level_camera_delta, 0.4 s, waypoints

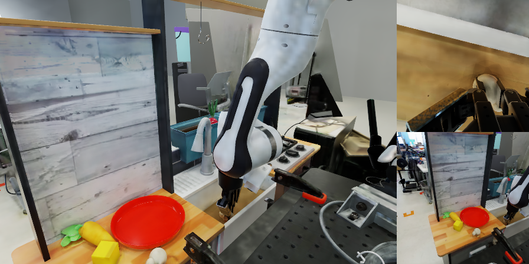R 96 491 589, 0 100 0, -50 0 -87, 17. Camera 416, 0 34 94, 100 0 0

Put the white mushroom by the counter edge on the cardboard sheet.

R499501500500501500483
